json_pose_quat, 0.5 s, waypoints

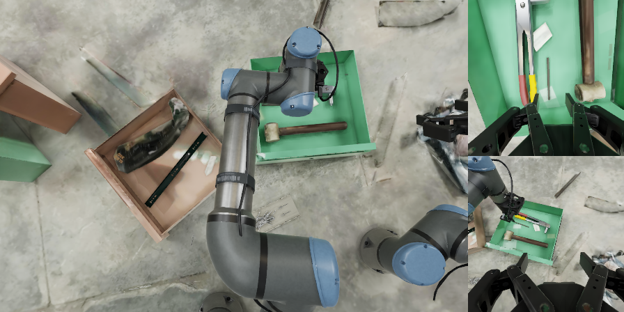R 372 -363 433, 51 0 -86, 0 -100 1, 87. L 617 -156 119, -3 2 -100, -93 37 4, 48. Camera 360 113 1027, 13 -5 -99, -36 -93 0
{"right": {"position": [0.372, -0.363, 0.433], "rotation": [0.003, 0.965, 0.003, 0.262], "gripper": 0.087}, "left": {"position": [0.617, -0.156, 0.119], "rotation": [0.008, 0.563, -0.826, -0.016], "gripper": 0.048}}

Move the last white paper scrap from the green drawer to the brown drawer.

{"left": {"position": [0.607, -0.183, 0.148], "rotation": [0.011, 0.322, -0.946, -0.011]}}
